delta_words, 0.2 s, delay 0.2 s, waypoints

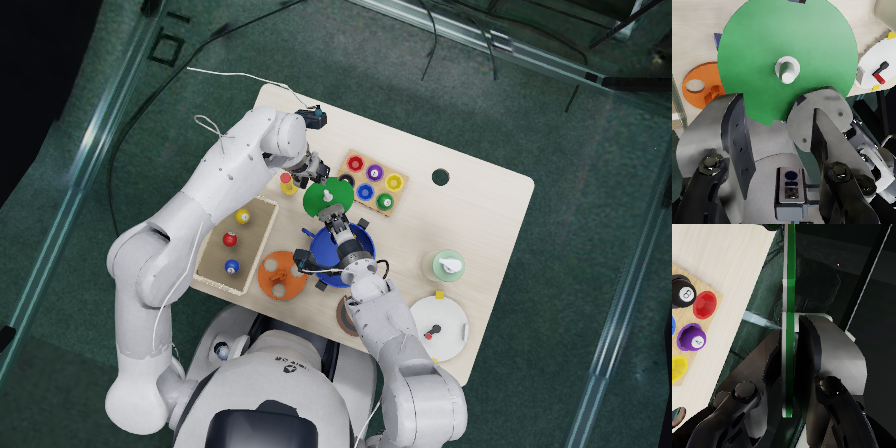R -13 1289 136, -36 50 78, -21 -86 46, 6. L -41 1229 198, 30 94 -19, 92 -33 -20, 34. Camera 1535, 0 100 8, 100 0 0

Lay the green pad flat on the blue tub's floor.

R left 4 near 2 tipaway 0 close 6 L right 1 up 1 near 1 tipaway 0 open 1
